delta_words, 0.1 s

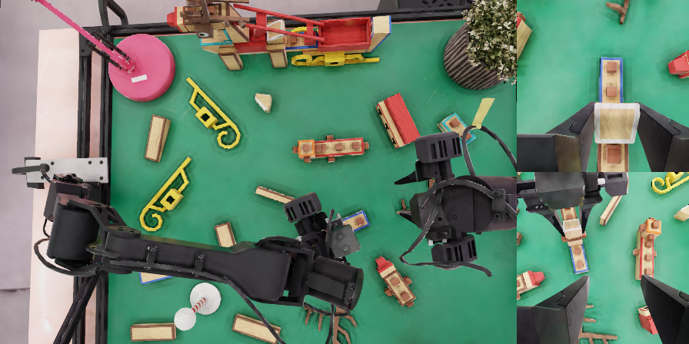R 141 615 -10, -56 83 1, -16 -11 98, 43. L 43 736 -81, 44 88 19, 40 -1 -92, 31. Camera 822, -13 99 5, 99 13 0

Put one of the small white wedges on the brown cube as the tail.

R right 0 open 1 L left 1 up 1 near 2 tipaway 0 close 15
